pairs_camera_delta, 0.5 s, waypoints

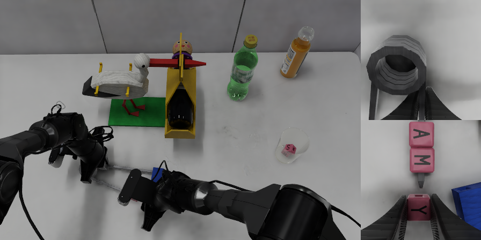R -76 207 859, -32 32 89, 37 -83 43, 21. L -205 119 909, 17 48 86, 14 -88 46, 6. Camera 879, 0 -46 -89

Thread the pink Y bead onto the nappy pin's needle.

R: position x=-10 y=-7 z=+1 rotation rx=-0.4 ry=+0.0 rz=+0.1 grip=-11 | L: position x=+0 y=+1 z=+0 rotation rx=-0.1 ry=+0.1 rz=-0.4 grip=-6
